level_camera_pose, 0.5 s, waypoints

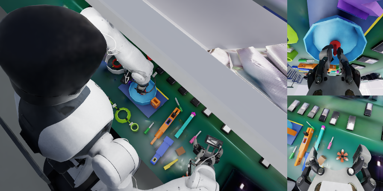R 311 966 106, 34 60 72, 90 0 -43, 120. L -4 1077 435, 0 100 0, 47 0 88, 12. Camera 1131, 0 94 35, 100 0 0
R578742276534560572590500457120 L499769359500600500547500588012

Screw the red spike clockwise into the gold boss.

R572743281532570564589501454080 L499769359500600500547500588022
